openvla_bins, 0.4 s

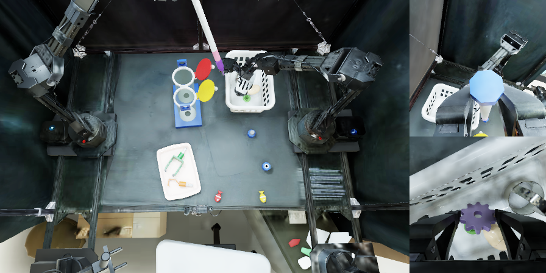R 157 -208 1071, -16 25 95, 40 -87 30, 50. L -19 -367 607, 97 1 22, 13 78 -61, 14. Camera 1021, 0 -29 -96

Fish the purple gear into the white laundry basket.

128 130 135 128 128 128 37 128 128 128 128 128 128 0
